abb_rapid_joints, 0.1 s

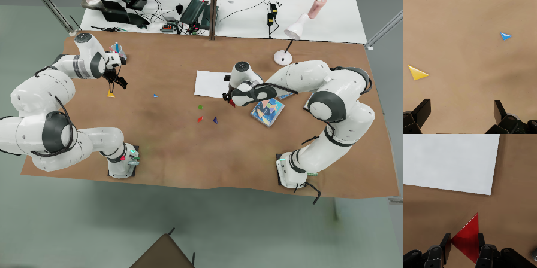R joints 35 18 10 -128 -5 145 43, 380 -146 76, -1 0 -100, 11 -99 0, 40. L joints 7 -28 -6 -155 -2 126 25, 370 543 228, 0 0 -100, -37 -93 0, 88. Camera -209 18 1172, 31 2 -95, 6 -100 0
T_ROB_R: MoveAbsJ [35.2,17.8,9.8,-128.2,-5.0,144.7,42.7], vmax, fine, tool0;
T_ROB_R: g_MoveTo 39.9;
T_ROB_L: MoveAbsJ [6.6,-28.2,-6.4,-154.6,-1.8,126.1,25.3], vmax, fine, tool0;
T_ROB_L: g_MoveTo 87.8;

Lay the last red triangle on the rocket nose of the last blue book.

T_ROB_R: MoveAbsJ [32.5,12.7,7.0,-135.7,-2.8,147.4,46.6], vmax, fine, tool0;
T_ROB_R: g_MoveTo 0.3;
